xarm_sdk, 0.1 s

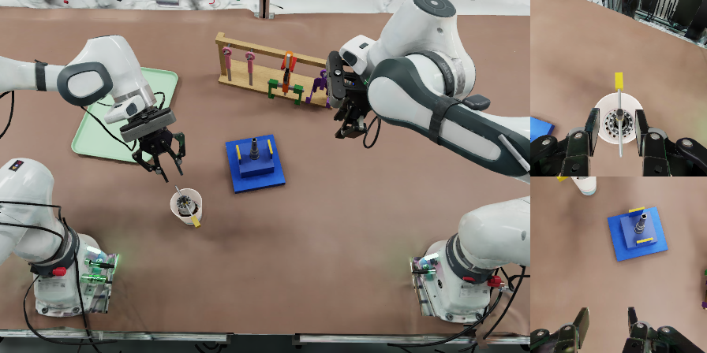R 241 -176 350, 0 23 -97, 100 2 0, 43. L 171 234 216, -60 -36 -71, -51 86 0, 33. Camera -262 6 1100, 44 -1 -90, 1 -100 2
right.set_servo_cartesian([240.6, -176.3, 349.7, 179.9, -13.1, 91.3])
right.set_gripper_position(425)
left.set_servo_cartesian([171.4, 233.6, 215.7, -179.7, -44.6, -149.3])
left.set_gripper_position(333)

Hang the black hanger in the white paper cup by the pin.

finish()
